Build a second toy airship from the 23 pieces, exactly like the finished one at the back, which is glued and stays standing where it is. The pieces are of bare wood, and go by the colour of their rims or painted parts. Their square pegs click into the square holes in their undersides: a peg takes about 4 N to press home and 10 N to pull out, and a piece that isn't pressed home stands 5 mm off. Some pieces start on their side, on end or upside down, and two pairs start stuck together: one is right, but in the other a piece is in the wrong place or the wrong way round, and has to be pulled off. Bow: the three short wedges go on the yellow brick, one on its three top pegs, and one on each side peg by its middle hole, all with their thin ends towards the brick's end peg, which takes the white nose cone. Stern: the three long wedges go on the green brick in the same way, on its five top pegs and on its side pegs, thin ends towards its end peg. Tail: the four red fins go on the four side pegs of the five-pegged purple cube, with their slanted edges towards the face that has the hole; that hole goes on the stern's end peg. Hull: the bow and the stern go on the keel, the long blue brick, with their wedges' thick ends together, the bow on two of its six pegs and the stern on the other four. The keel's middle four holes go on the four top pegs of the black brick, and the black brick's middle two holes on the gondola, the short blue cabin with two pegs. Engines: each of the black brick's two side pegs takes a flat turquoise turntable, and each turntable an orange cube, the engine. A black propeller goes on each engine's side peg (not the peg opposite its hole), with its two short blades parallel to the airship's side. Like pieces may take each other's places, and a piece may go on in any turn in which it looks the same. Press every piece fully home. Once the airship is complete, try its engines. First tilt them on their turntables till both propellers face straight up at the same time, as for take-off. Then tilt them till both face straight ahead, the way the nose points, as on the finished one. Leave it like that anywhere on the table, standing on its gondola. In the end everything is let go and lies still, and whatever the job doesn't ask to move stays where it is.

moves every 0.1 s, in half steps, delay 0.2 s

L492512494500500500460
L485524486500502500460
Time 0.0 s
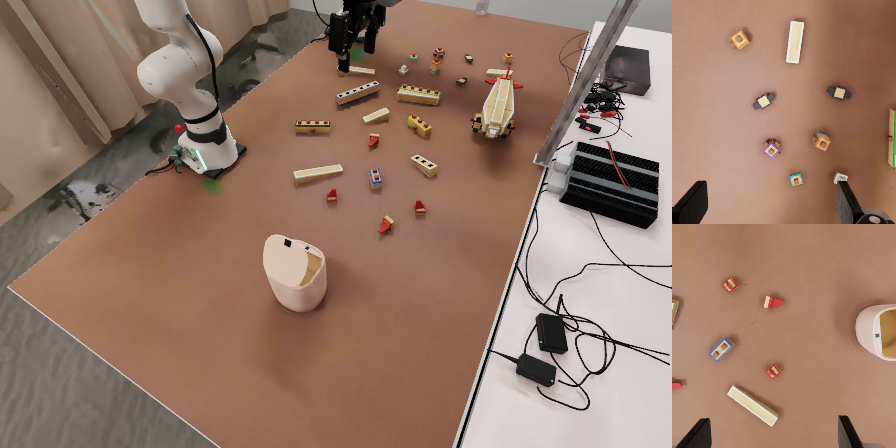C551 R509591423496600498442496418088e412544482 L640600637495600500454497411089e548546706

L467552470498508499460
L451576458497514500460
L428604443496532499476
L407618438491548498484
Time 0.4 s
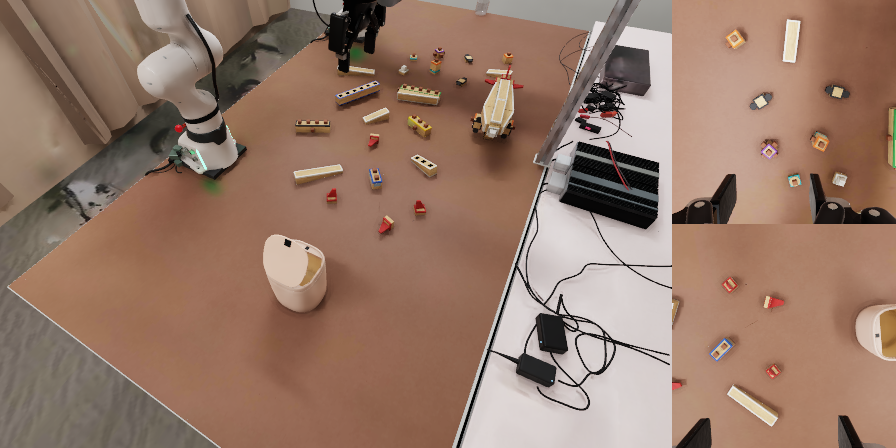C551 R509591423496600498442496418088e412544482 L638604635494600500452497412051e547546706

L392626434488562499500
L385626436486568499500
L384624441484572498500
L387622440484572495500
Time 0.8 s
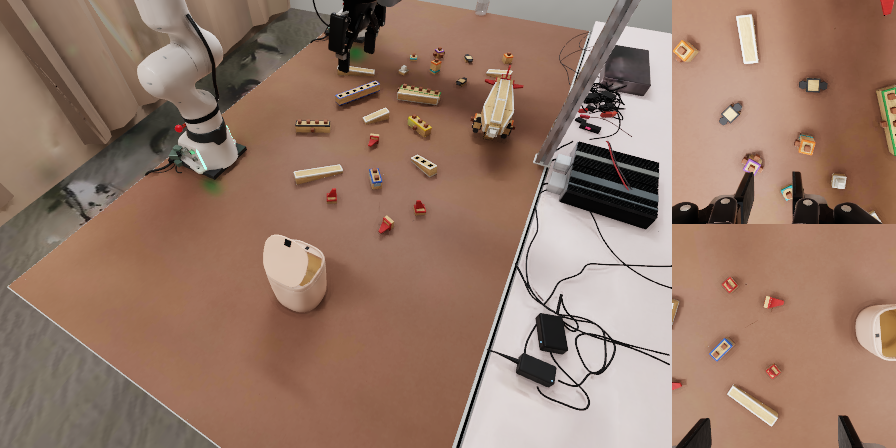C551 R509591423496600498442496418088e412544482 L628622622494600499432495427030e545545705

L390622440484572495500
L391622438484574495500
L394622438484574495500
L399626434485574494500
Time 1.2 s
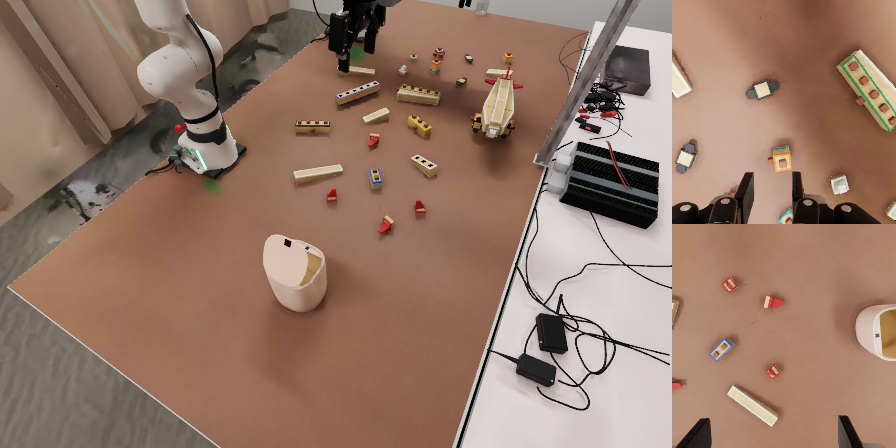C551 R509591423496600498442496418088e412544482 L612643611494600494409492458030e542545703

L403630430485576494500
L405636426485578494500
L414640428485580494500
L420644430486578492500
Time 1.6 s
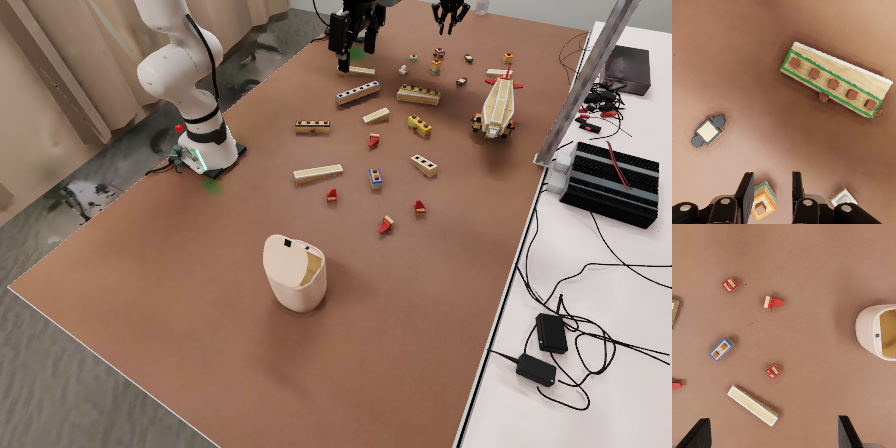C551 R509591423496600498442496418088e412544482 L597662600495599489400494497030e543546699

L442634444489560492500
L460624457493542492500
L479594472496524495500
L493568482498514496500
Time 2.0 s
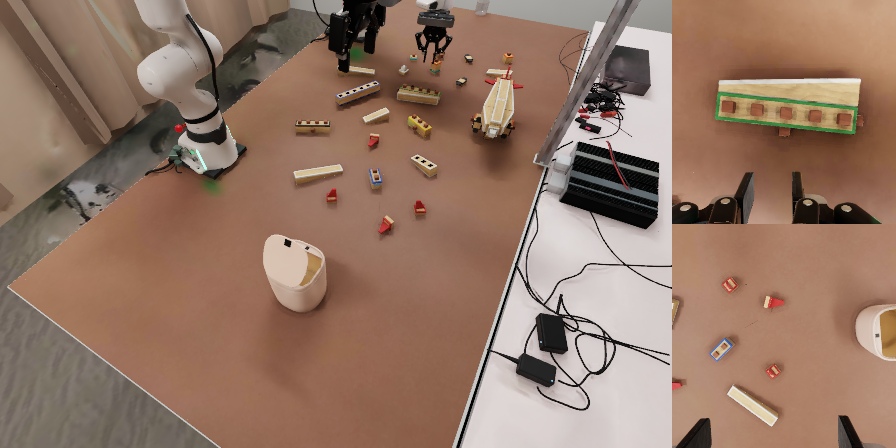C551 R509591423496600498442496418088e412544482 L585683590493599485405498533030e550551690

L504540488498508496500
L510520490498506496500
L512506491499504494500
L512500491499504494500
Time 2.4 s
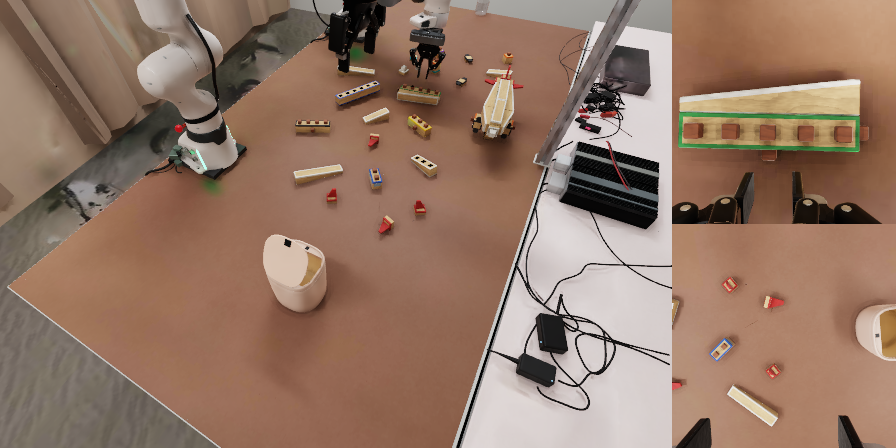C551 R509591423496600498442496418088e412544482 L581695588491598484408498539030e555557685

L510498493499504494500
L509500492
L509500494
L509500494
L506500495
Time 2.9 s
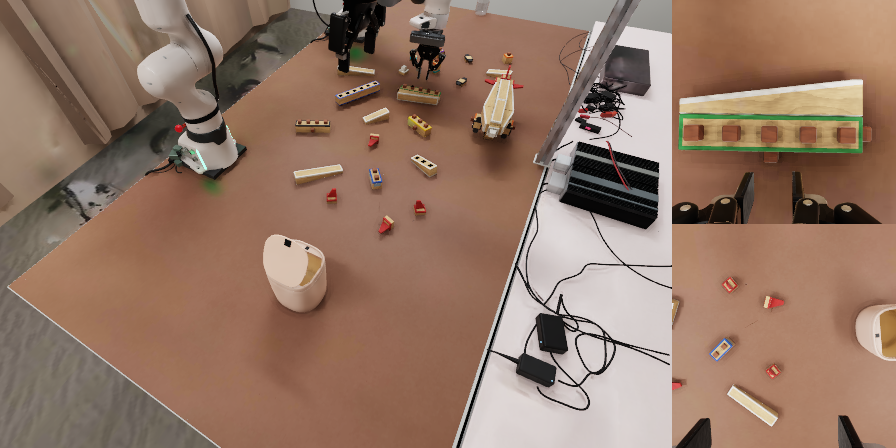C551 R509591423496600498442496418088e412544482 L582696588492598484408499539030e556557684

L504500495
L502500497
hold
hold
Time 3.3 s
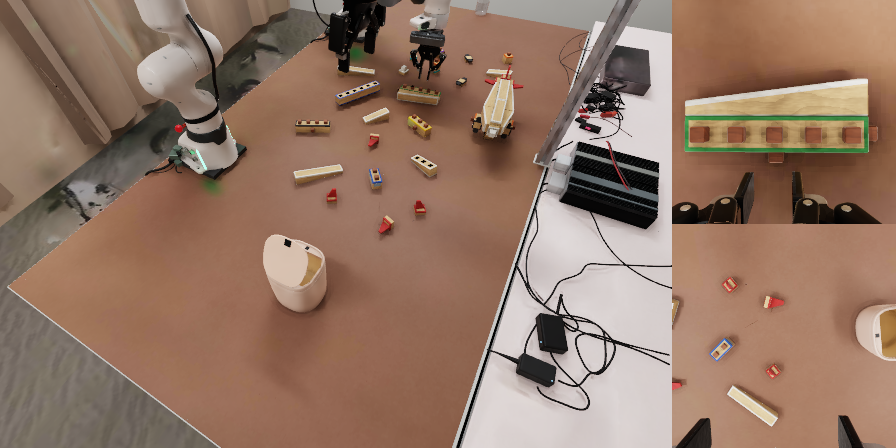C551 R509591423496600498442496418088e412544482 L583695587493598484409501541030e555557684

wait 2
L500520500
L500538500502500501500
L497552498
L496558492
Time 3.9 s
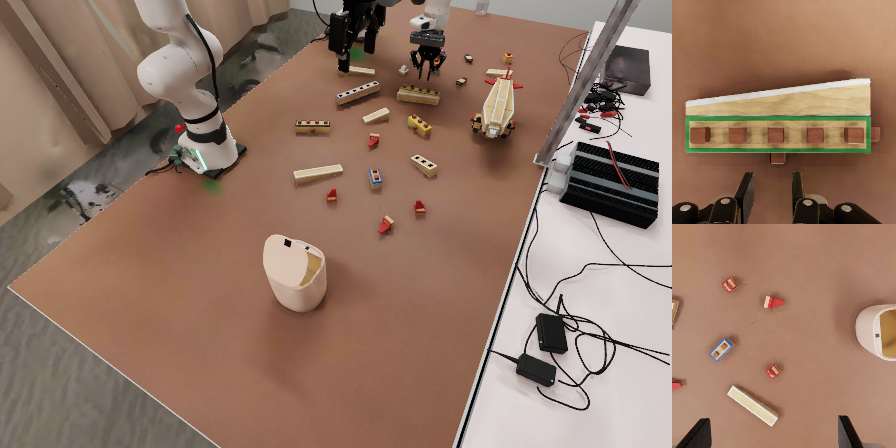C551 R509591423496600498442496418088e412544482 L583696587494598484409501541030e556558683

L494554488
L495546486
L496534489
L499524492
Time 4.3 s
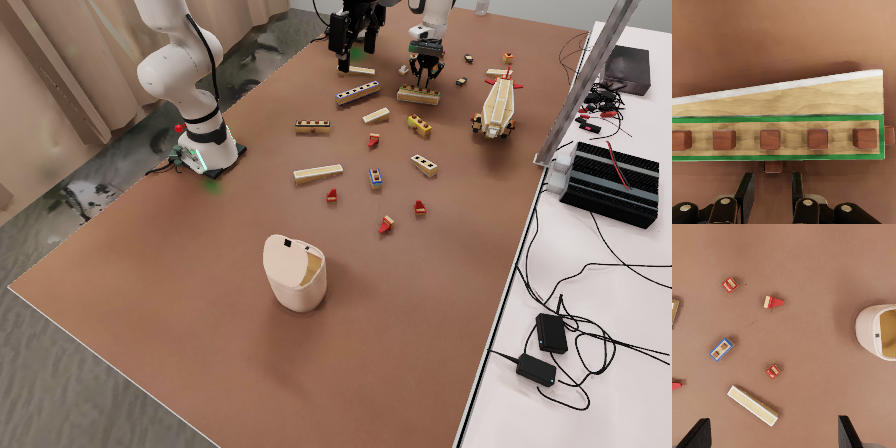C551 R509591423496600498442496418088e412544482 L582705587493599484409500542030e559562679

L499512494
L500502497
hold
L498496499
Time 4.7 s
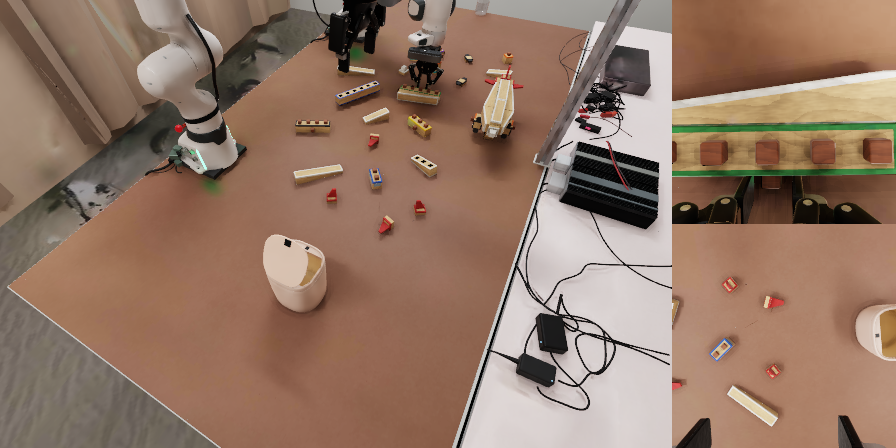C551 R509591423496600498442496418088e412544482 L582709586493599484409500542030e560565677

L498496499
L498496499
L500496500
hold
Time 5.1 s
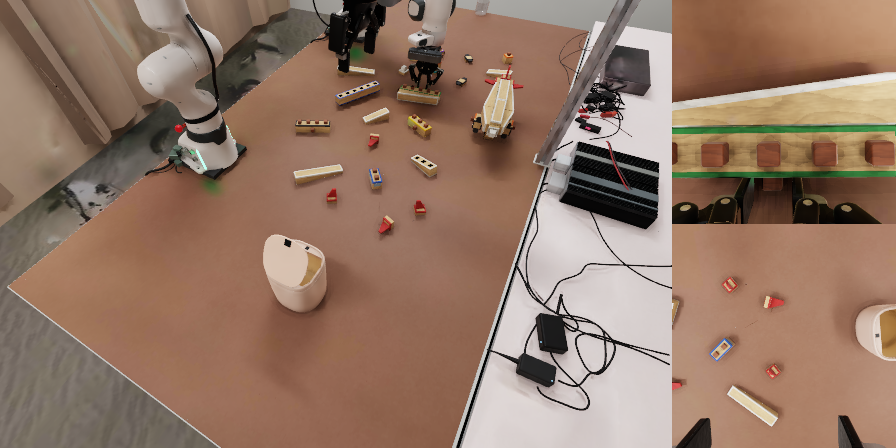C551 R509591423496600498442496418088e412544482 L582709586493599484409500542030e561565676

hold
hold
hold
hold
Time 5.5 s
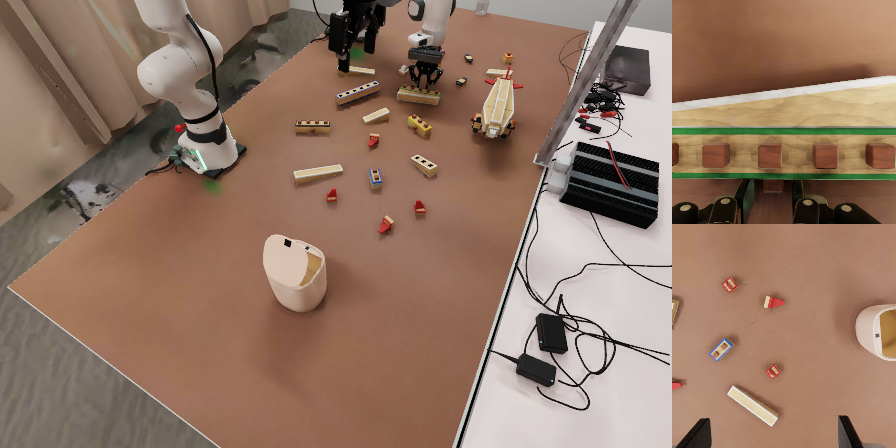C551 R509591423496600498442496418088e412544482 L582709586493599484409500541030e560565676

hold
R502502514500500500461 L499498502500500500470
R507506528500500500461 L499498502500500500470
R513512562503504500463 L499498502500500500471
R519516594503506500480 L499498502500500500486
R524520635507514498500 L499498502500500500486
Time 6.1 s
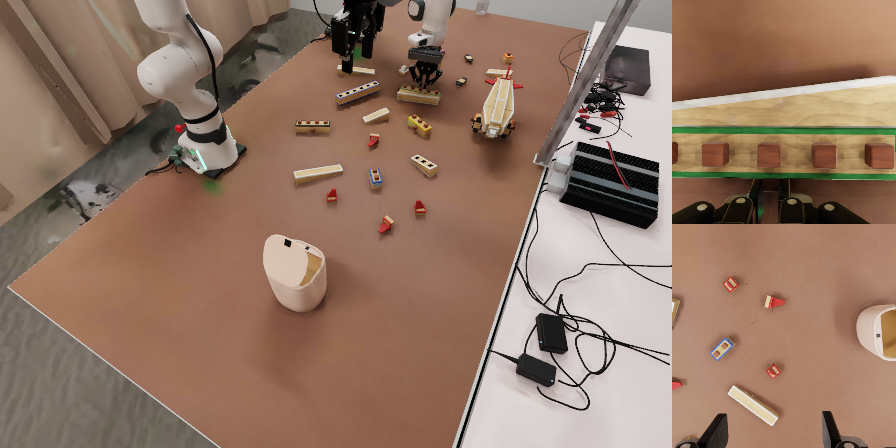C551 R509591424496600498443496418061e412544483 L582709586493599484409500540014e560565676

R525520664511520496500 L499498502500500500486
R524518678515526494500 L499484502
R520518680516530495500 L499470502
R520518677518532496500 L499438502
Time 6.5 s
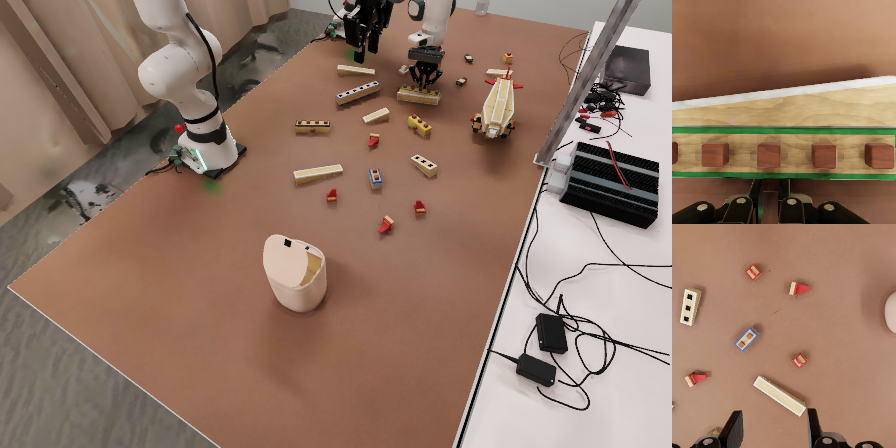C551 R515594442495600503438499421049e411543485 L582709586493599484409500540014e560564677

R519518674518534496500 L495408504
R522520674517534498500 L467386488493506520490
R522520674518534499500 L440372473485512536490
R522522674518534499500 L418380456475520554490
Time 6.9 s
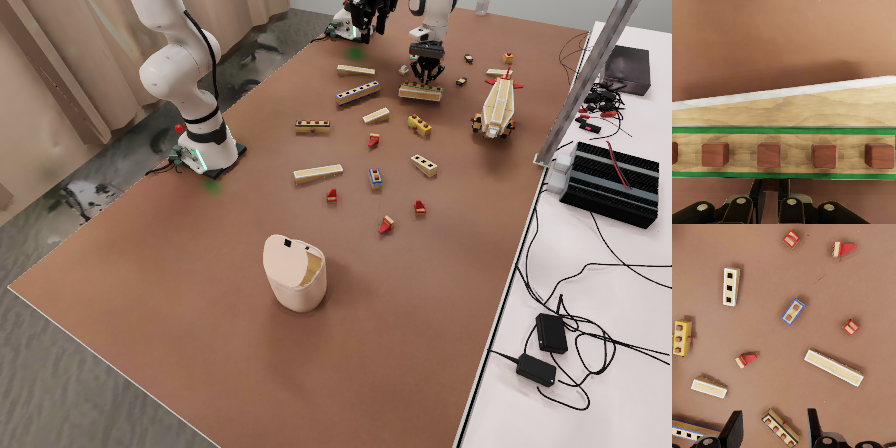C551 R520597469497599512428506431049e409543490 L583702584494598484409501541014e559562679

R523522672520534500500 L414396445469524564490
R522526671520534500500 L407410430463526570490
R522530671520534503500 L401416416458526573490
R521540666520534503500 L396416399452524577490
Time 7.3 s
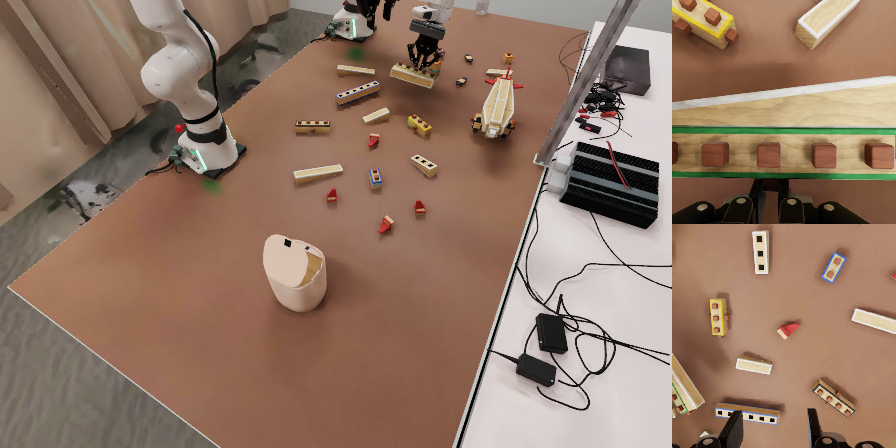C551 R526601496499597522418512444049e408542493 L571685579470592476414485549014e560558687

R522550661521534506500 L392414387448522579490
R515566626516526505500 L394408381446520579490
R512578594510518503500 L398402379443518582490
R508570559506512502500 L406394379440514583490
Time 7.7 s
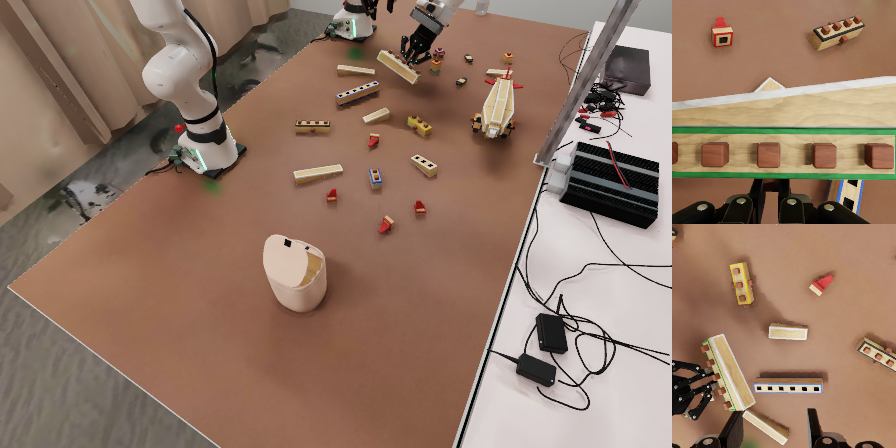C551 R529607521501595532410515458049e409542495 L555675570439573468429469563014e570564689

R505558536504508501500 L413386380439512584490
R502536524504508501500 L426376382440508583490
R503522520506506499500 L435366384442506581490
R502508517506506499500 L461372396451500566490
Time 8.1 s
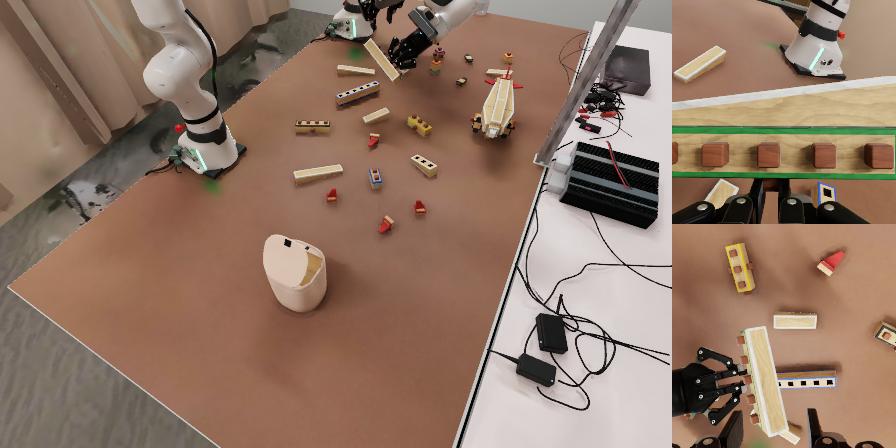C551 R531618529501594533409515462049e410543496 L537666557416540464449462577014e582579684

R501502516504506498500 L481378408460496550490
R501498516 L503392430472494534490
R501498516 L517400448479492524490
R499498514 L524412461482492517490
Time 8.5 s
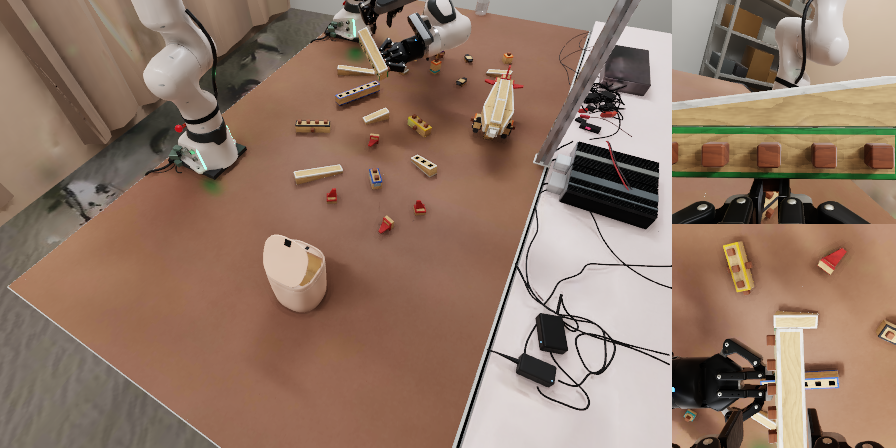C551 R531620530502594534408515463049e410543496 L526656546407510464462464585014e589596679

R499498514 L527422470486492515490
R497498510 L525434476488492513490
R498498506 L524442481490492513490
R496498502 L523446482490494513490
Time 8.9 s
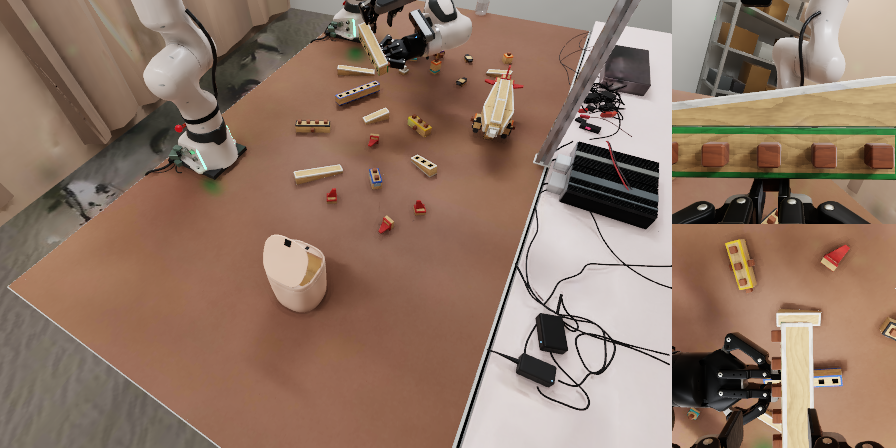C551 R531620531502594535408516464049e410543496 L526650542407506463463466587014e588598677

R496496499 L523446482490494513490
R497496498 L523446482490494513490
R497496498 L524448481490492513490
R497498498 L521456486492494511490
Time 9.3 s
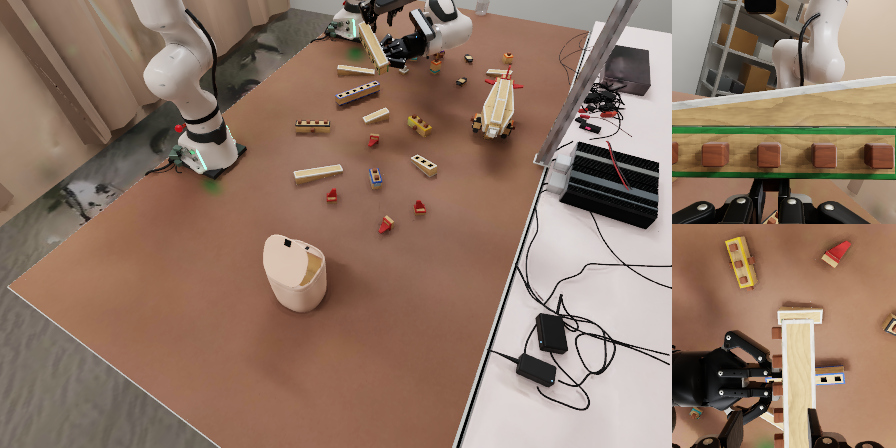C551 R531620532503593536408516465049e410543497 L526649542407505463463466587014e588598677

L516470492492496507490
L510484500495498504490
L506496502
hold
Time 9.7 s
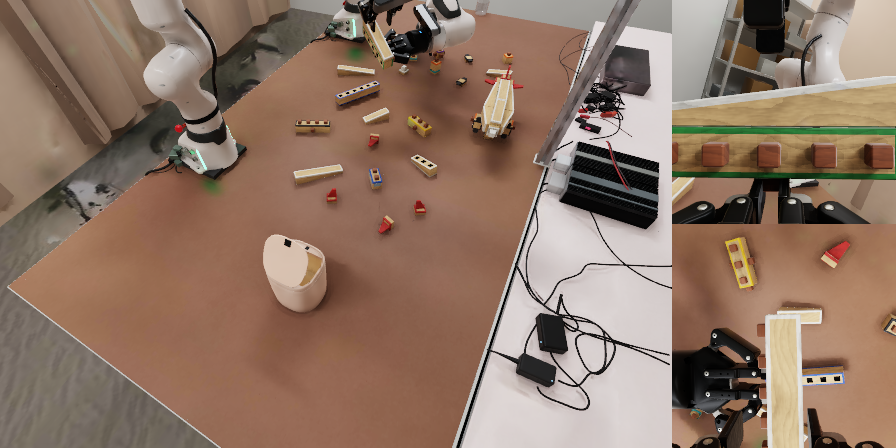C551 R531620532503594535408516465049e409543497 L528643539408501461463467587014e588598677

L498502503
L496502502
L496502502
L496502502
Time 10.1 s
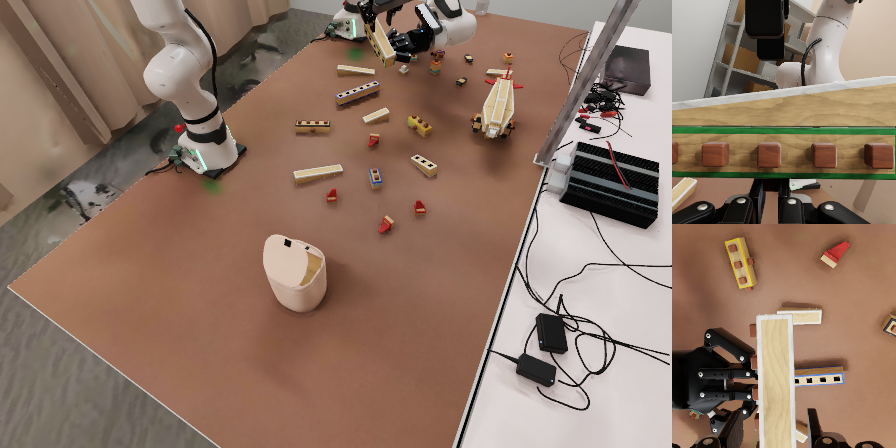C551 R531620532503594535408516465049e409543497 L529643539408500460462468587014e589598677

L498502503
hold
hold
hold
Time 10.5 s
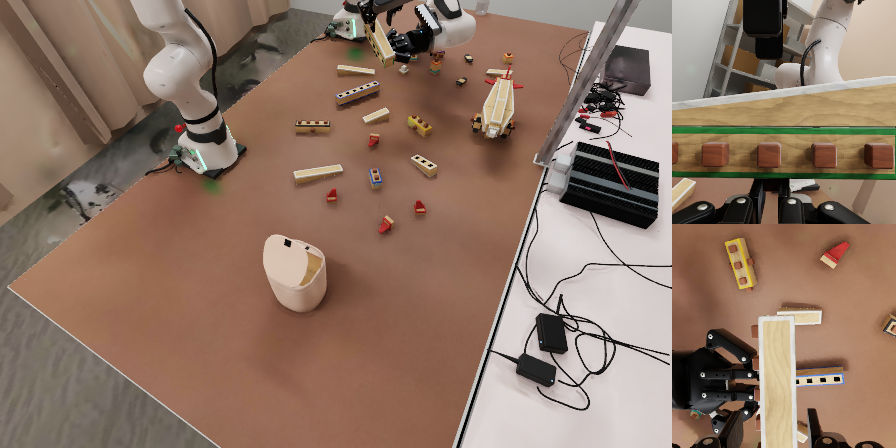C551 R531620532503594535408516465049e409543497 L529643539408499460463468587014e589598677

hold
R500510507
R496518515
R497534520
R498544523
R499548524
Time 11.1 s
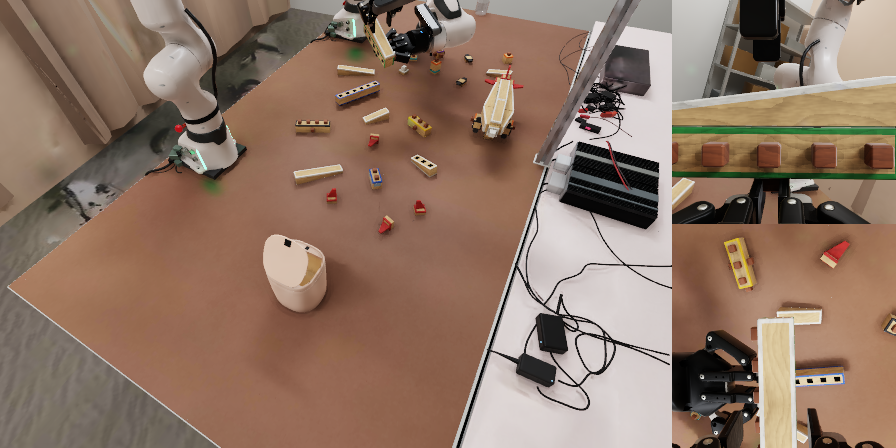C551 R531621532503593535407516466049e409543497 L529643540408499460463467587014e589598678

R501546526
R503538522
R506532519
R508522516
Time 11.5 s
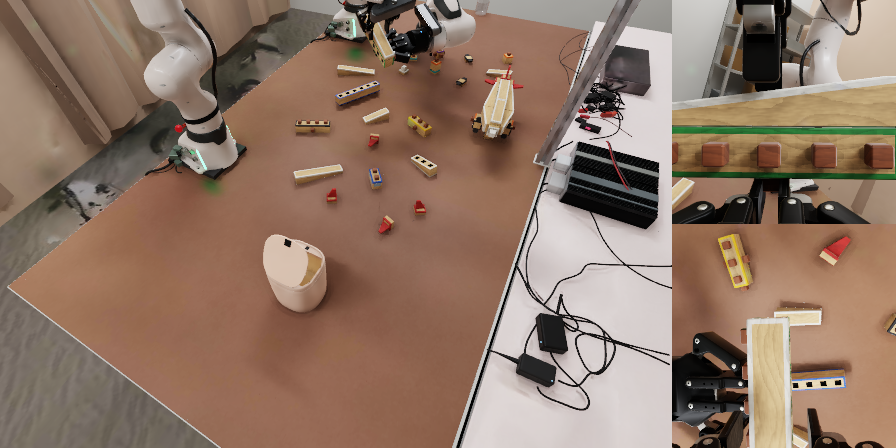C551 R530627534503594535407516466049e409543497 L529643540408499460463467587014e589598678

R509514514
R508508513
R508506513
R508506513
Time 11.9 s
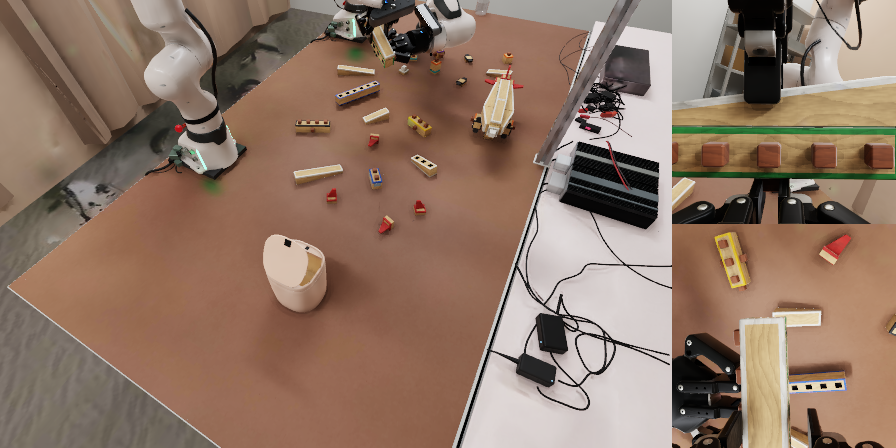C551 R529629535504594535407516466049e410543497 L529643540408499460463467587014e589598678

R509506512
R509506512
R508504509
R506500505
R506496502
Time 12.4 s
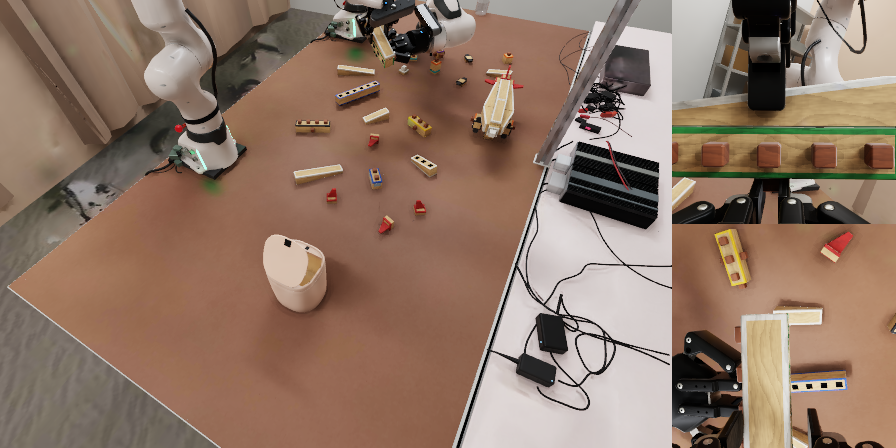C551 R530630536503594535407516466049e410543497 L529643540408499460462467587014e589598678

R506494499
R504494498
hold
hold
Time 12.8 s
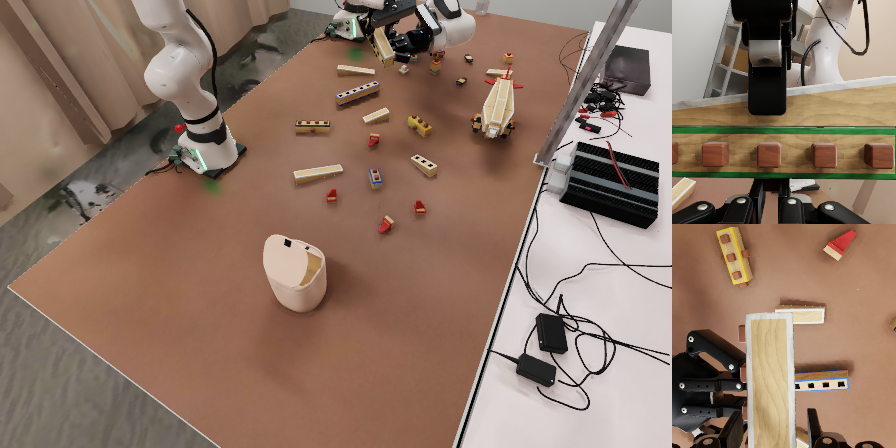C551 R531630537503593535408516466049e411543497 L529643540408499460462467587014e589598678

R497500498
R497502498
R497502498
R497500498
R497500498
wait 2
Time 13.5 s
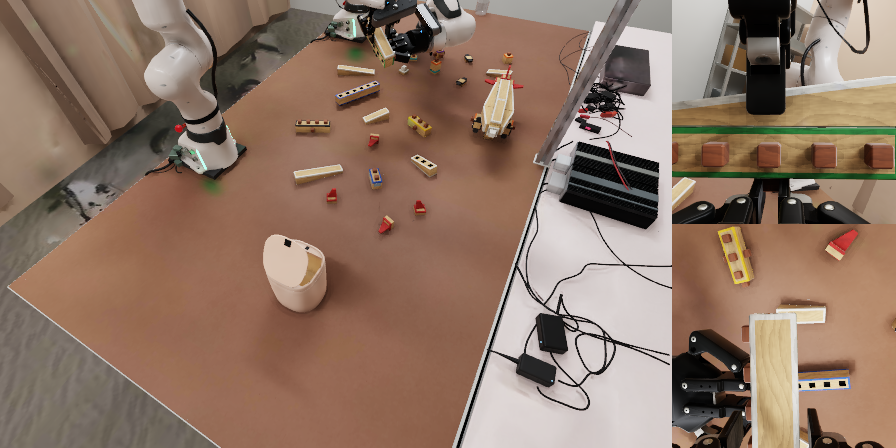C551 R531630537503593536408516466049e411543497 L529643540408499460462468587014e589598678

hold
R500500497499500502460
R500500497499500502460
R500500497500500500460
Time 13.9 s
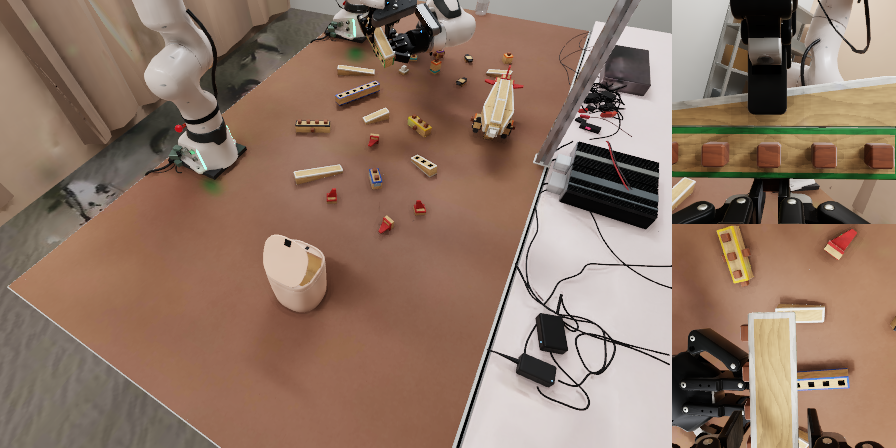C551 R531630537503593536408516465048e411543497 L529643540408499460462468587014e589598678

R501502496500500500468
R501502496498500499468
R501502496498500499468
hold
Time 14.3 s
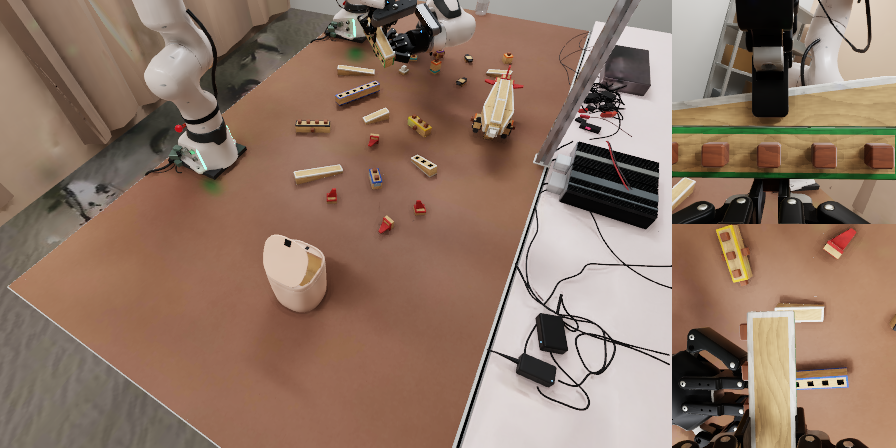C551 R530630537503593536408516465032e412543497 L529643540408499460462468587014e589598678

R501502496
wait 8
R502492497
R504484495
R506472492499500502490
R508462489498500503490
R511450486
R513442482496502505490 L499504502
R514438481496502505490 L499510504
R517432478496504505490 L498516506
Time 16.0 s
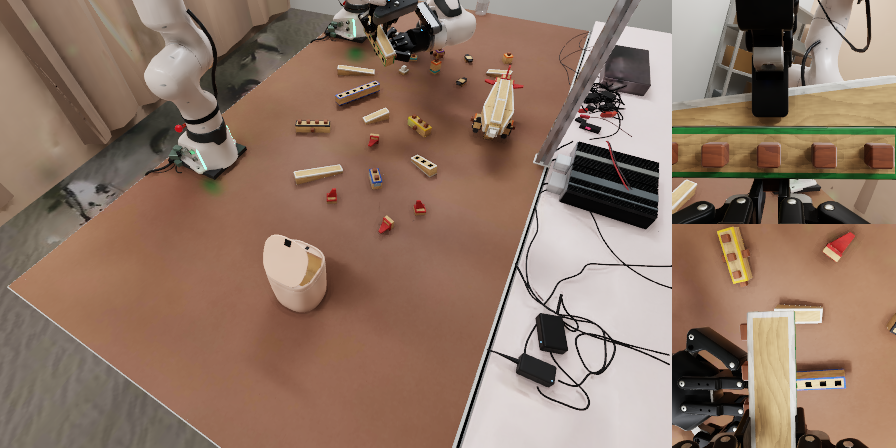C551 R531628536501594534408515464032e412543497 L529641539408499460462468587014e589598678

R517430478 L498522509
R520426477 L497528510
R520428477499506502490 L498534513
R520428477 L496540515
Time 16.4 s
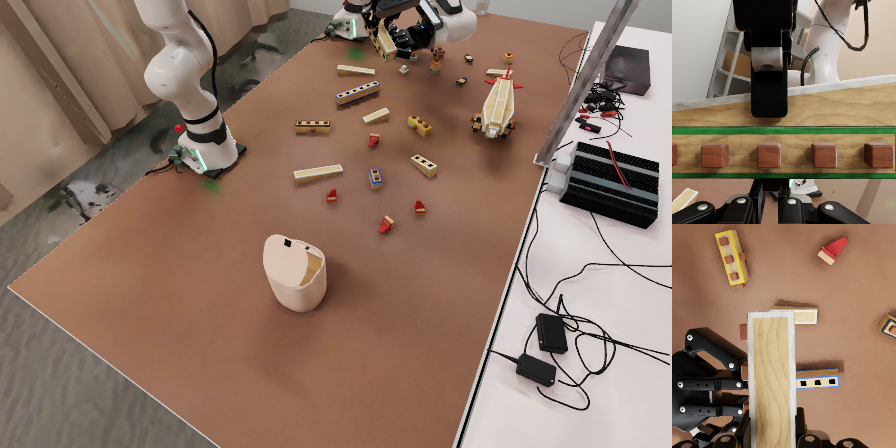C551 R531625536498594533408511462032e414544496 L529638538409498459462469587014e589597678

R518434479498506499490 L495544516506502499490
R517438480500506497490 L497548518507502498490
R516440482500506497490 L496550519507504498490
R516440482500506497490 L496550519507504498490
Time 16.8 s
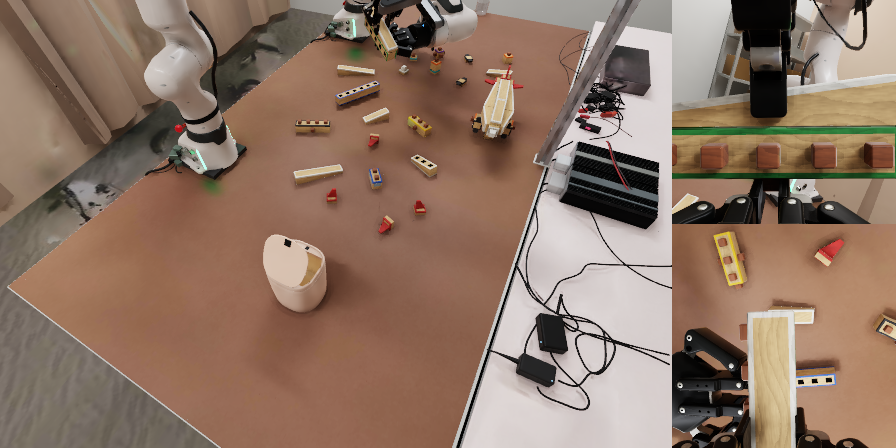C551 R532624535496595532408509462032e416544496 L529637537409497459462469587014e589597678

R514440481501506496490 L496550519507504498490
R513440482501506496490 L496550519507504498490
R513440482501508496490 L493550520507504498490
R513442482501506496490 L493550520505504496490
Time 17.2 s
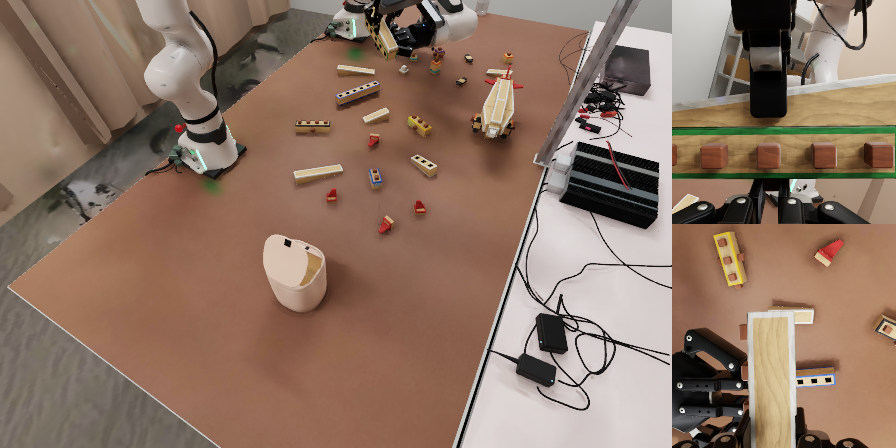C551 R532623535496595532408509462032e416544496 L530637537409497459462469587014e589597678

R505460494 L491532516
R489494512 L495504504
R485520524 L498486496
R486526525 L500484493
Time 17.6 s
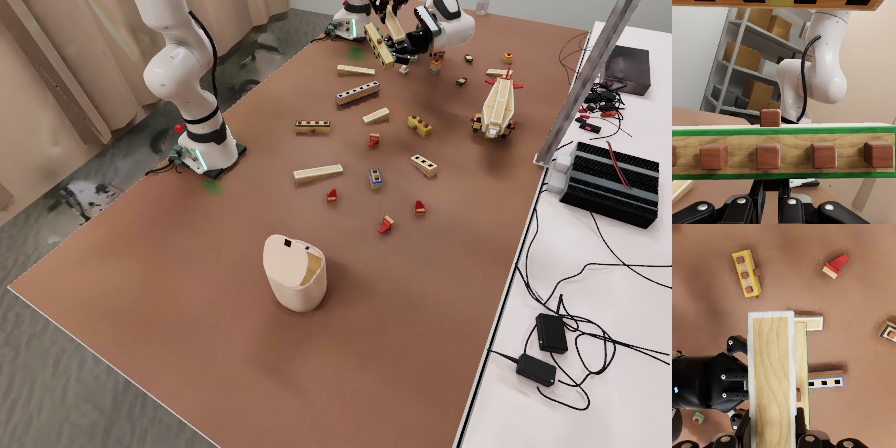C551 R535613529501595532407513465032e415544495 L529645541408500460462466586014e589598678

R491524518 L502484491
R496518512 L503488492
R504510505 L506492492
R508504503 L506496495
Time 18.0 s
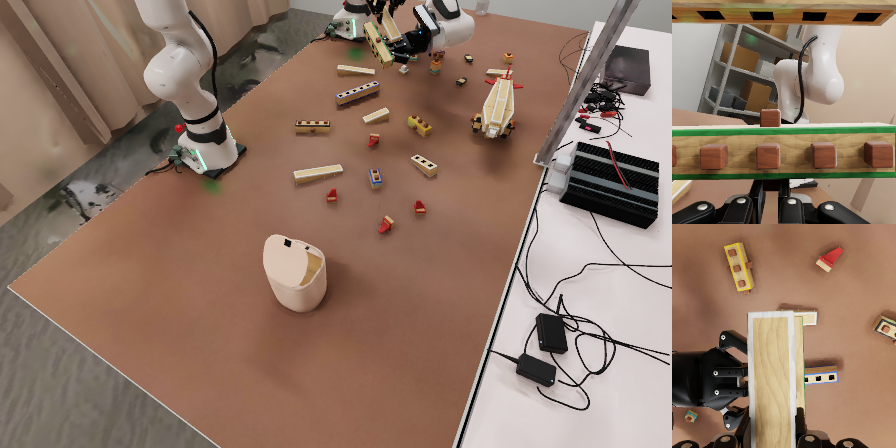C551 R533615532498595532407510464032e415544496 L528644541408500461463467587014e589598678

R509500502 L505500496
R506498502
R503498502
R503498502
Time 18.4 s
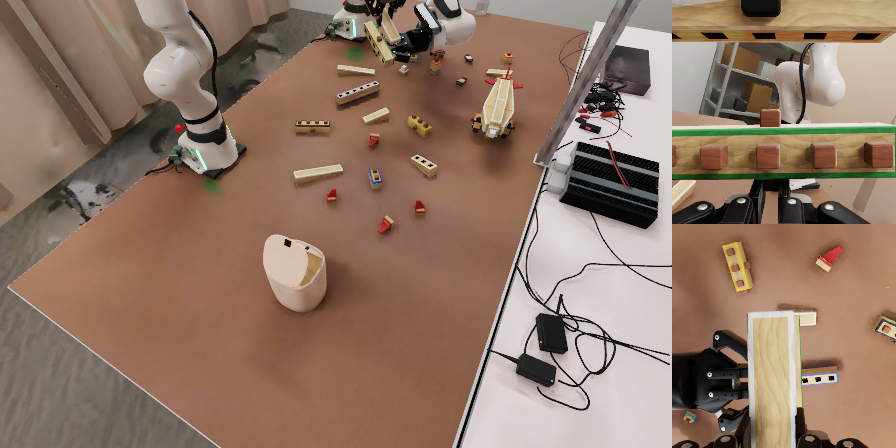C551 R533616532498595532407510464032e415544496 L529643540408500460462468587014e589598678

hold
hold
hold
hold
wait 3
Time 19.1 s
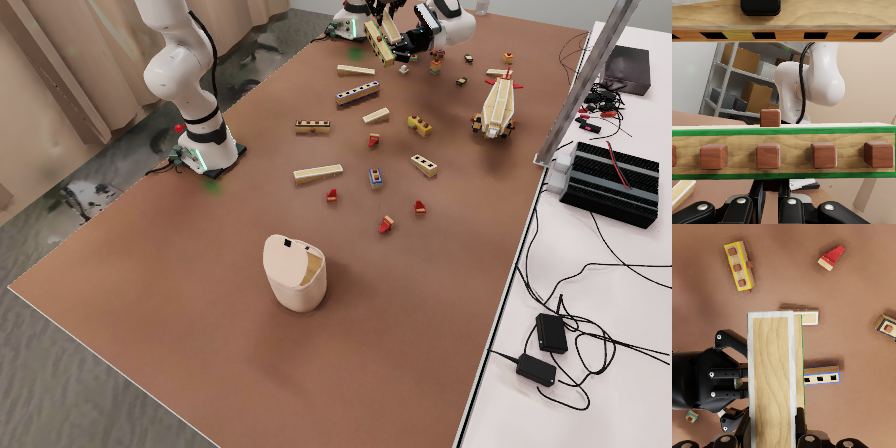C551 R534616532499595532407511464032e415544496 L529643540408500460462468587014e589598678

hold
hold
hold
hold
hold
